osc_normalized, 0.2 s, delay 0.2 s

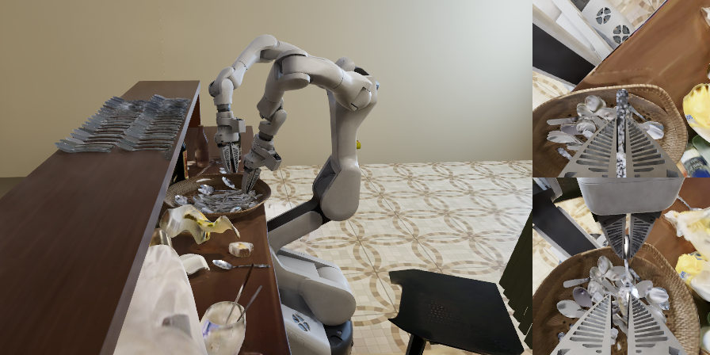R 443 -37 183, -9 26 -96, 75 66 11, 26. L 390 51 128, 31 -17 -94, 69 72 9, 11. Camera 488 1785 814, -10 -93 -34, -99 10 0

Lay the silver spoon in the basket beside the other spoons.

[-0.031, 0.052, -0.071, 0.000, 0.000, 0.000, 0.54, 0.002, -0.011, 0.002, -0.002, -0.002, -0.015, 0.92]
